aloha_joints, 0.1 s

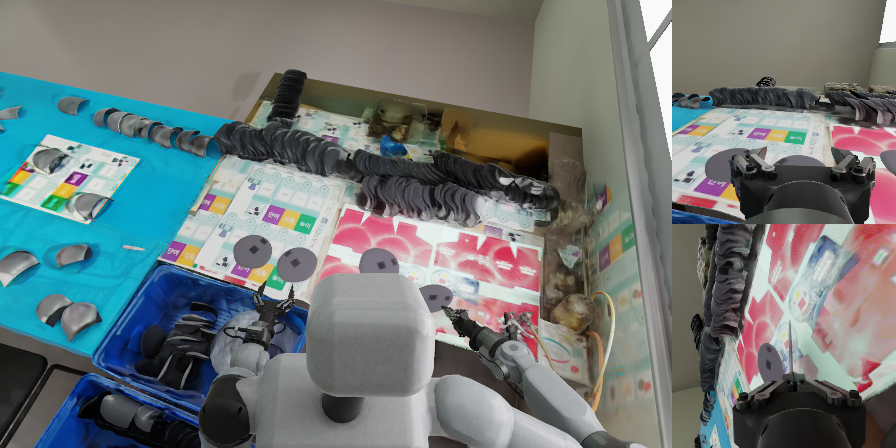R joints 34 -27 -108 121 146 -8 0, 354 -325 119, 72 39 -58, -52 -25 -82, 2. L joints 98 -75 -33 -130 -11 18 0, 413 207 176, 95 -14 -27, -14 -99 1, 89. Camera -125 -8 1347, 55 2 -84, 1 -100 -2
[1.712, -1.309, -0.576, -2.261, -0.190, 0.310, 0.008, 1.00, 0.590, -0.467, -1.886, 2.116, 2.554, -0.144, 0.001, 0.02]

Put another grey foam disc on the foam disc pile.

[1.712, -1.309, -0.576, -2.261, -0.190, 0.310, 0.008, 1.00, 0.715, -0.179, -1.931, 1.969, 2.611, -0.254, -0.004, 0.00]
